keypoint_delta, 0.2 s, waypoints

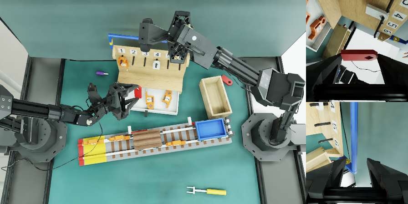R 95 693 461, 6 86 51, 9 -51 86, 34. L -52 855 336, 77 28 57, 0 -90 44, 57. Camera 1035, 1 94 33, 100 -1 0

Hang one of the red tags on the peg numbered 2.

R500500500500502496501497504 L496507518482527503482456546
